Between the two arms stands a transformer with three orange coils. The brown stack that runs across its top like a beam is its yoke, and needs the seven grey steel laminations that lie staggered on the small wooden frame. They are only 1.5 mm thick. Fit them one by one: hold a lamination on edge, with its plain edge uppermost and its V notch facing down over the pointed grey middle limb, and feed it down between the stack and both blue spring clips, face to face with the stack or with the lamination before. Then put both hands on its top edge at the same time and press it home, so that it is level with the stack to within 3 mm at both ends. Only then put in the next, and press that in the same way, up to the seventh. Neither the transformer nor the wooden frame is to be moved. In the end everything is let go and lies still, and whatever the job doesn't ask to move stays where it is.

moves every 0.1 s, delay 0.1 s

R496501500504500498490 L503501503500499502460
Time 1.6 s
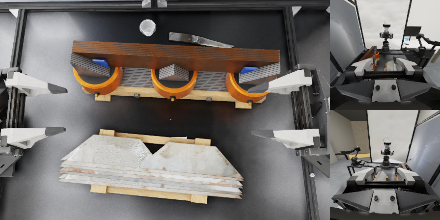C574 R534617284400492500500494600065 L455626286600502505505498400065

R492501499507500496490 L505501507500498504460
R484501498513500493494 L509500513499496507460
R478497497517499491500 L513497517499494508468
R476497496518498491500 L514496519499493509481
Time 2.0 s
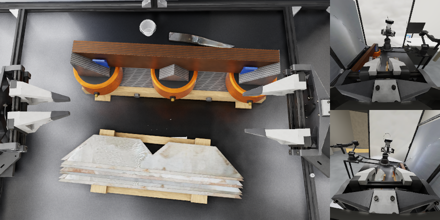C574 R531619284400499500500482598056 L456628289599509509509499400012

R476498496519498491500 L514496519499494509500
R476499496519497491500 L513496520498494509500
R476499495518496491500 L512497521498493508500
R477499494519495491500 L511497522498493508500
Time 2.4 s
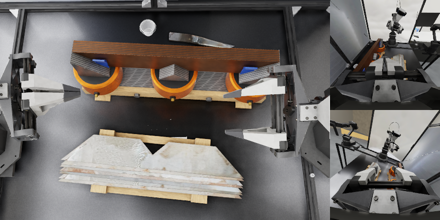C574 R522622283401513499493458591056 L460629296596523517517500401000

R477499493519494491500 L510496522498493508500
R478501492519493491500 L509496522497493509500
R478501492519493491500 L509496522497494509500
R478501492518492491500 L507496522497494508500
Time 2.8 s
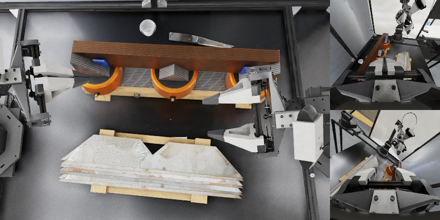C574 R514625282404528499481438576056 L463631304590536524525500403000

R478501493517491491500 L506495523497493508500
R479502492515491491500 L506496522498494509500
R480502493514492492500 L505496522499495509500
R480503493514491492500 L504496522499496509500
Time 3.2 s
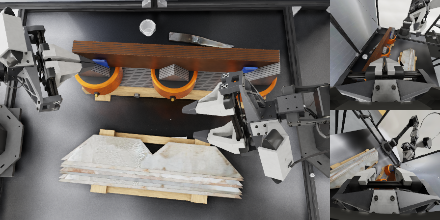C574 R507629280409541497464425556056 L464633311583548529532501405000

R480503492516489492500 L504497522500497510500
R481504491515489492500 L503496521499498510500
R482503490515489492500 L503496520499499510500
R482504490514488492500 L502495520499500509500
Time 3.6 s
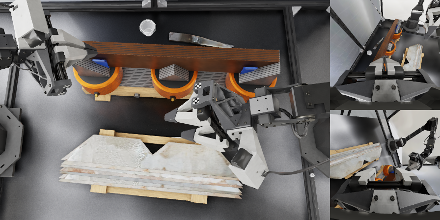C574 R500635279416554497448421534056 L464635319573560531535506406000

R483504490515487492500 L502496519499501509500
R484505491514487492500 L501495518498501509500
R484505490513486492500 L501495518498502509500
R485506489513485492500 L501494514498502507500
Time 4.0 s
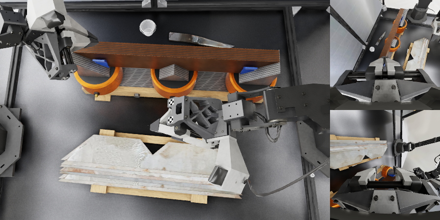C574 R495641277424565496435425508056 L464637326564571529532509406000

R485506489512485492500 L501492510498502504500
R486506489512485492500 L502491504
R487506489511485493500 L502490502
R487506489511484493500 L503490500
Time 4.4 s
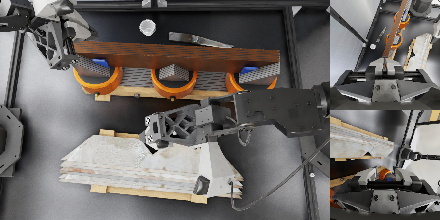C574 R490648276435576496426435482056 L463638329559577525529509405000

R488506489511483493500 L502489501
R489506489510483492500 L502490501
R490507489510483492500 L502489500
R490506489509483492500 L502492500
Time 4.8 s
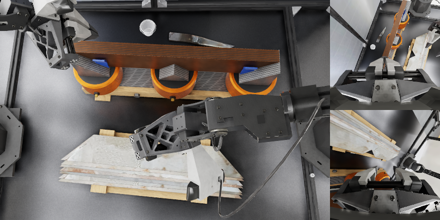C574 R487655274445583495425448460056 L463638329559577525529509405000

R491507489509482492500 L501494499
R491507489508482493500 L500495499
R492507489507481493500 L500496500
R493506489507481493500 L500498500
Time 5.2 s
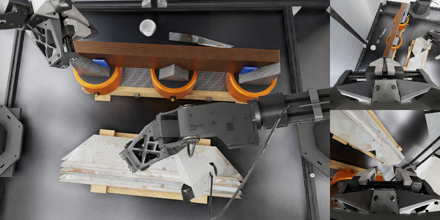C574 R484664273459591495431466436056 L464636329560576526530509405000

R494506489506481492500
R494507489506480492500
R495507489505480492500
R497507489504480492500
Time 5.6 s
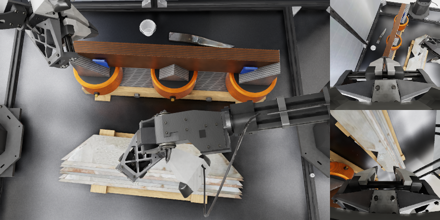C574 R483672271472596496446481418056 L464636329560575526530509405000

R497506489504480492500
R497505489503480493500
R498504489503481494500
R498498490501487496500
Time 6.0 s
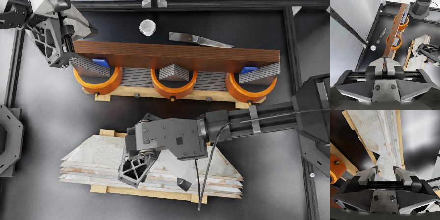C574 R482679270486599496466491406056 L464636329561575526530509405000

R498495490501489497500
R499494491500490498500
R499494492500490498500
R499493492500491498500
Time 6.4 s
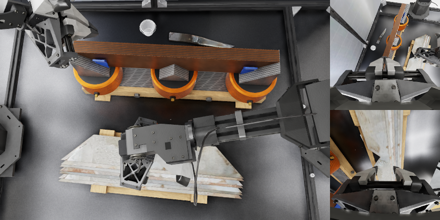C574 R483684269494600496478495402056 L464636329561575526530509405000

R498491492500493499500
R498490492500493500500
R499491491500491499500
R499489492500493500500
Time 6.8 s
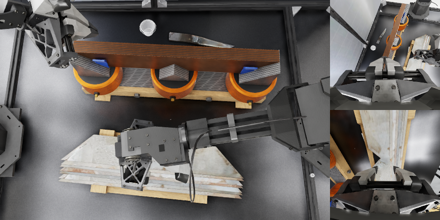C574 R483687269499600497487497401056 L464636329561575526530509405000

R498487493500496501500
R497485493499498502500
R498484493499498503500
R498484493499498503500
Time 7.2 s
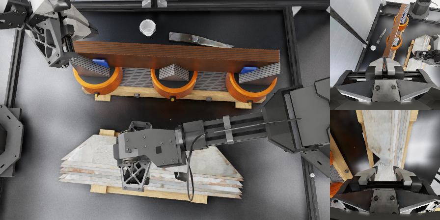C574 R483688268501600497490497400056 L464636329561575526530509405000

R498484494
R498484495
R497484496
R498488498
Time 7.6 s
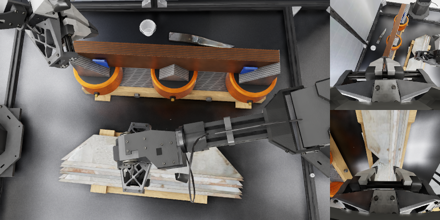C574 R483686267501600497492497400056 L464636329561575526530509405000

R499493499
R500497500
hold
hold
